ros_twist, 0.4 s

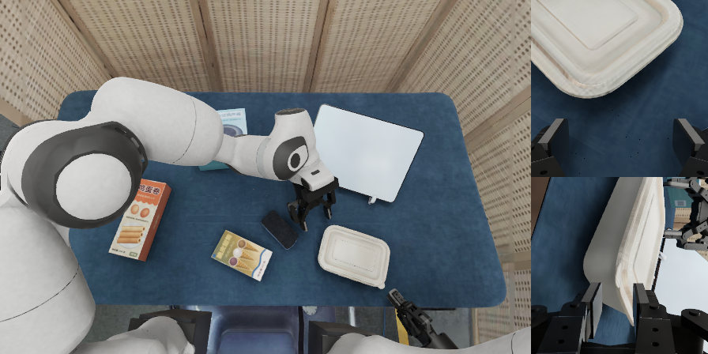R 161 -342 60, 79 53 -31, 26 18 95, 22. L 350 -140 50, -57 -32 -76, -54 84 6, 69. Camera 145 -5 847, 38 2 -93, 8 -100 1

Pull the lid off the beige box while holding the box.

right_twist: {linear: {x: 0.028, y: 0.021, z: -0.011}, angular: {x: 0.00, y: 0.00, z: 0.00}}
right_gripper: {position: 0.022}
left_twist: {linear: {x: -0.034, y: -0.033, z: -0.059}, angular: {x: -0.11, y: 0.13, z: -0.04}}
left_gripper: {position: 0.069}
